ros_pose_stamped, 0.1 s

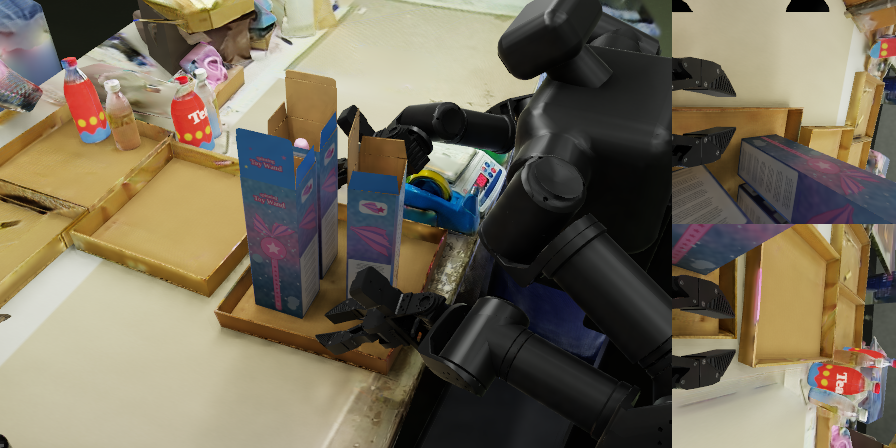R 506 -52 92, 78 10 -62, 17 -99 5, 41. L 277 284 97, 77 0 -64, 14 -98 16, 40. Camera -105 940 1015, 37 -65 -67, -87 -49 0
right_pose: {position: {x: 0.5056, y: -0.0522, z: 0.0922}, orientation: {x: -0.896, y: -0.085, z: -0.436, w: 0.015}}
right_gripper: {position: 0.0406}
left_pose: {position: {x: 0.2770, y: 0.2844, z: 0.0969}, orientation: {x: 0.901, y: 0.097, z: 0.420, w: 0.044}}
left_gripper: {position: 0.0399}

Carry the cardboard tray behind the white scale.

right_pose: {position: {x: 0.5062, y: -0.0521, z: 0.0932}, orientation: {x: -0.895, y: -0.085, z: -0.437, w: 0.014}}
right_gripper: {position: 0.0396}
left_pose: {position: {x: 0.2765, y: 0.2853, z: 0.0950}, orientation: {x: 0.902, y: 0.098, z: 0.419, w: 0.043}}
left_gripper: {position: 0.0401}
